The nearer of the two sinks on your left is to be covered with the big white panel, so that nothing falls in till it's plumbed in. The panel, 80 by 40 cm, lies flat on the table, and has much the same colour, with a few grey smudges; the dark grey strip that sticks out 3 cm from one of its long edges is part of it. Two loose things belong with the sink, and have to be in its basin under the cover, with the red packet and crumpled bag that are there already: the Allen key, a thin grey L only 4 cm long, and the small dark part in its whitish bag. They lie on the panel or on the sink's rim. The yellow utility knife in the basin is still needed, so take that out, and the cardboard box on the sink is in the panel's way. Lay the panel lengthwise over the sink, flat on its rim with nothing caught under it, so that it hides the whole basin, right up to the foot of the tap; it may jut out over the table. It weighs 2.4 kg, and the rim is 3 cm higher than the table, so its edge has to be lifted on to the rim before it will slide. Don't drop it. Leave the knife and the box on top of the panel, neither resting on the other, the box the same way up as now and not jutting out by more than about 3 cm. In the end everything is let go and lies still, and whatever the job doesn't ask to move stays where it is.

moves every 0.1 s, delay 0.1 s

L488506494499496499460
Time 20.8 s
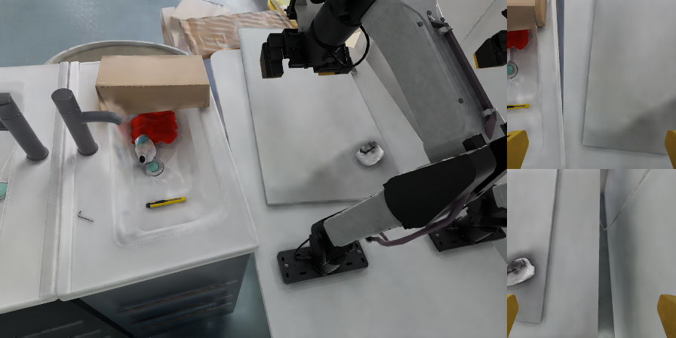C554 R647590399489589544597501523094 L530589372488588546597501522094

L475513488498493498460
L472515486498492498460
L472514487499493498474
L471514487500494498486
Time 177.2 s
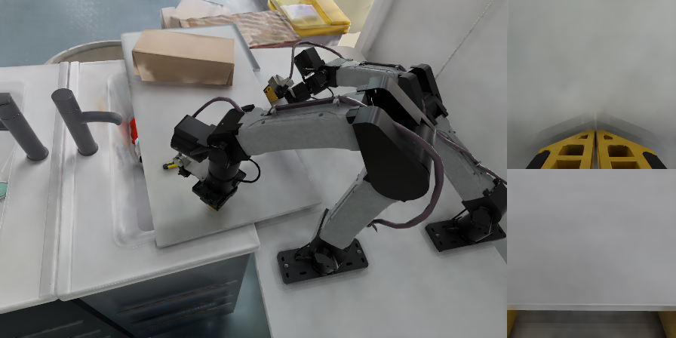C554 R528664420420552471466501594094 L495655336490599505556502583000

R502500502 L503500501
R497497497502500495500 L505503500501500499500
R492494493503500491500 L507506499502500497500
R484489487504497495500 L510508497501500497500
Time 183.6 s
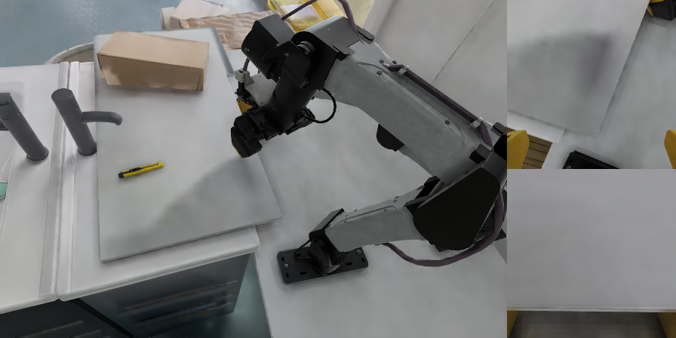C554 R507664407423558472468503595093 L518614350485597520579499561093

R479481464501493506500 L501485504504501504500
R491482473501495505500 L501485503504501504500
R493483471500495503500 L501485503504501504500
R504483480500496501500 L501485503504501504500
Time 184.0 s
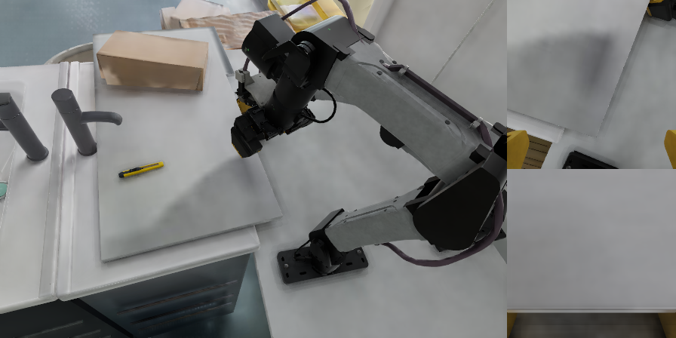C554 R507664406422557474469501595093 L518614350485597520579499561093

R514484494501499500500 L501485503504502504500
R513484498 L501485503504502504500
R520486512502502500500 L501485503504502504500
R527488522503504499500 L501485503504501504500
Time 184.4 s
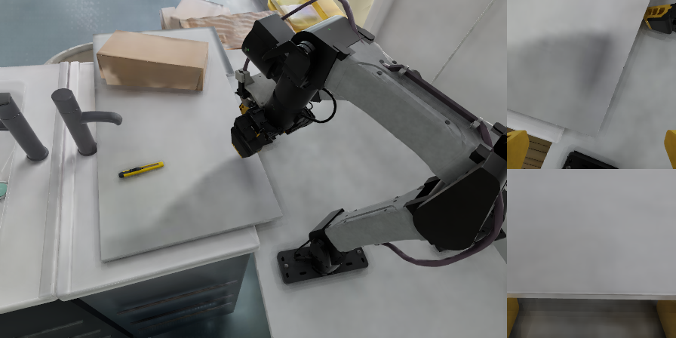C554 R511663401424559471467504594093 L518614350485597520579499561093

R524488522503504500500 L501485503504501504500
R529481520504507498500 L501488503503501503500
R534475512505508497500 L501490502502501502500
R527475509505507497500 L501491502502501502500
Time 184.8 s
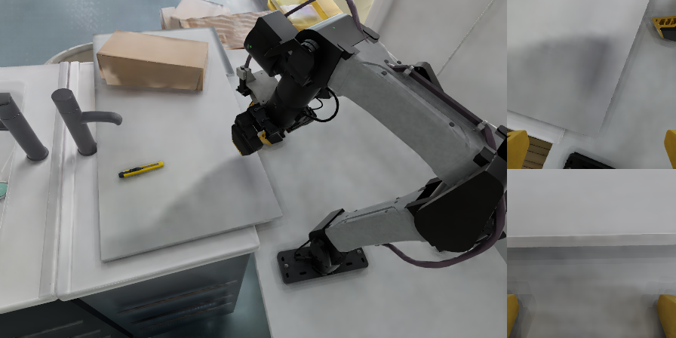C554 R520663403426561473470506595093 L518612350484596522579500561093

R527469511506508498500 L500491503502501502500
R530464511507509498500 L500491503502501502500
R535458510507510498500 L500491503502501502500
R535454512508510498500 L500492502502501502500
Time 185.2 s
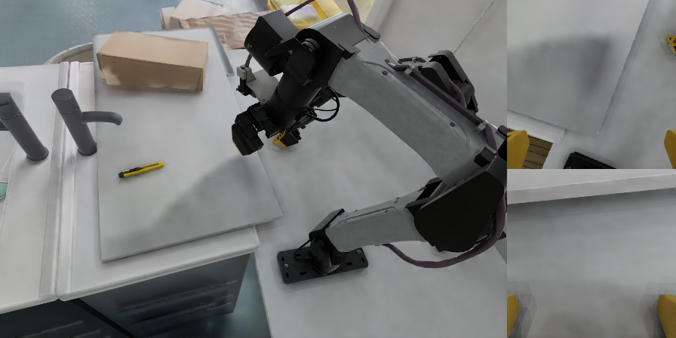C554 R531661401430567477477508597093 L518612350484596522579500561093

R535455513508510498500 L500493502502501502500
R534461511507510498500 L500493502502501502500
R526470510506508499500 L501493502502501502500
R522474509505507499500 L500493502502501502500
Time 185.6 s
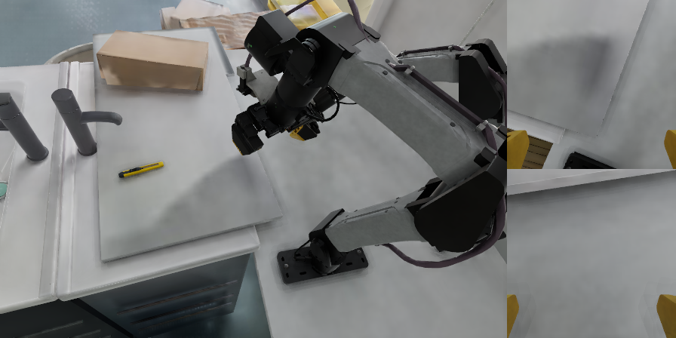C554 R542652401431571486485505599093 L518612350484596522579500561093

R519476508504506499500 L500492502502501502500
R519476508504506499500 L501493502502501502500
R516474510505505500500 L500493502502501502500
R513475510505505501500 L500493502
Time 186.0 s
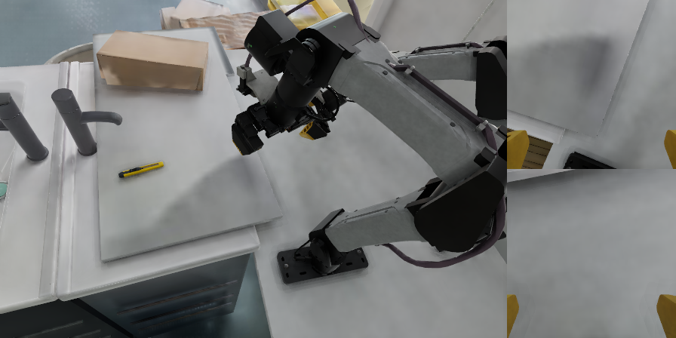C554 R548650400434574488489506599093 L518612350484596522579500561093

R509478510505504501500 L501492502502501502500
R508480509504504501500 L501493502
R509480509504504501500 L500493502
R510479509504504501500 L500493502502501502500
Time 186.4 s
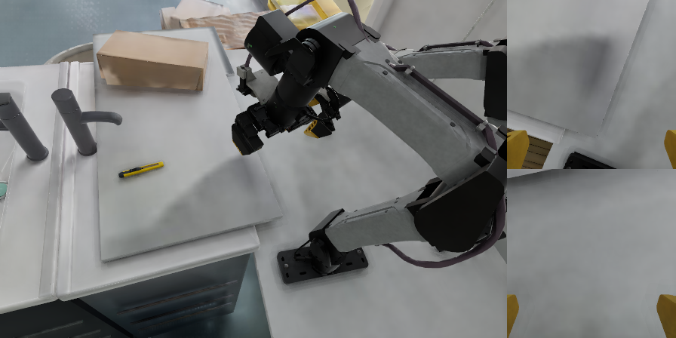C554 R551648400435576490491505599093 L518612350484596522579500561093

R510478509505504501500 L501493502502501502500
R508478509505503502500 L501492502502501502500
R506480508504503502500 L501493502502501502500
R504482509504503502500 L500493502502501502500
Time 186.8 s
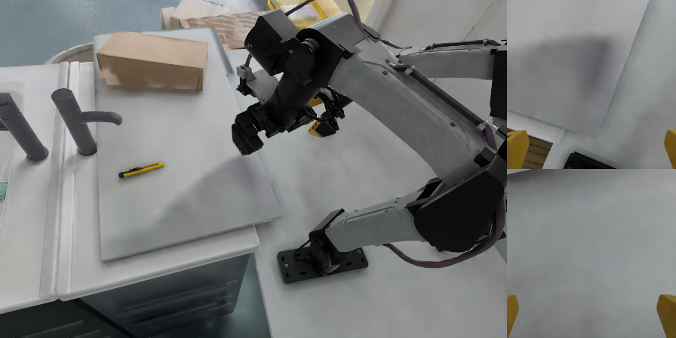C554 R553647400436576492493505600093 L518612350484596522579500561093

R503483509504502502500 L500492502502501502500
R502483508504502503500 L501493502502501502500
R502483508504502503500 L501493502502501502500
R502483509504502503500 L500493502
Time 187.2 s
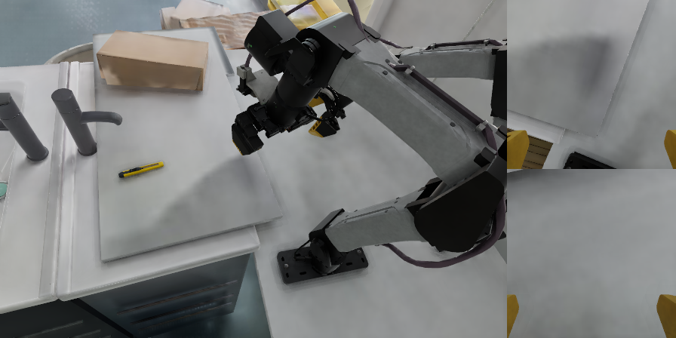C554 R554647400436577492493505600093 L518612350484596522579500561093

R501481510504502503500 L501493502502501502500
R501481510505502503500 L500493502502501502500
R501481510505502503500 L500492502502501502500
R501481510505502503500 L501492502502501502500
R501481510504502504500 L500493502502501502500
R501481509504502504500 L500493502502501502500
R500483508504502503500 L501493502502501502500
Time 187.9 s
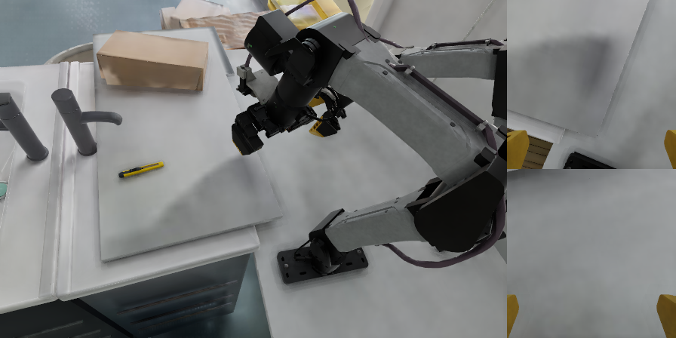C554 R554646401436577493494504600093 L518612350484596522579500561093

R499487506503501503500 L500493502
R499488506503501502500 L501493502
R499489506503501502500 L500493502502501502500
R499489506503501502500 L500493502502501502500
R499489506503501502500 L501493502502501502500
R499488506503501502500 L501493502502501502500
R499488506503501502500 L500493502
R499489506503501502500 L501493502502501502500
R499489505503501502500 L501493502502501502500
R499489505503501502500 L500493502
R499489505502501502500 L500493502502501502500
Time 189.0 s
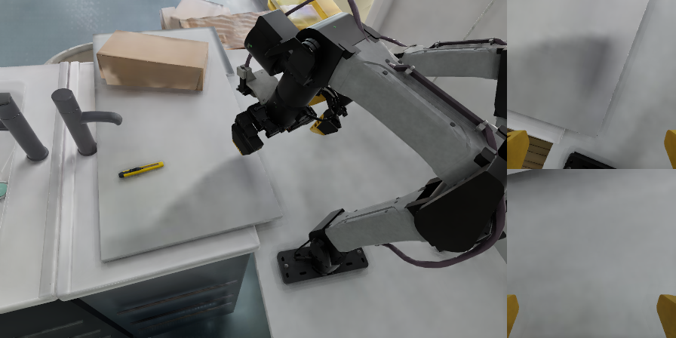C554 R555645401436577494495503600093 L518612350484596522579500561093

R499490505502501502500 L501493502502501502500
R498491505502501502500 L501493502502501502500
R499491505502501502500 L500493502502501502500
R499491505502501502500 L500493502502501502500
R499491505502501502500 L501493502502501502500
R499491505502501502500 L501493502502501502500
R499491505502501502500 L501493502
R499491505502500502500 L500493502502501502500
R499493504 L500493502502501502500
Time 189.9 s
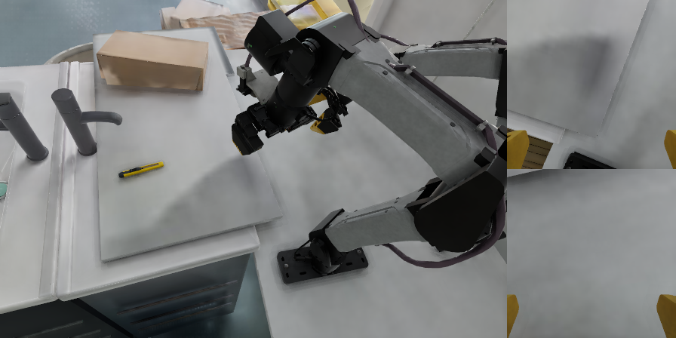C554 R555644402435576495495503600093 L518612350484596522579500561093

R498495503 L500493502
R497495502 L500493502
R497495502 L500493502
R497495502 L500493502
R497495502 L500493502
R497495502 L500494502
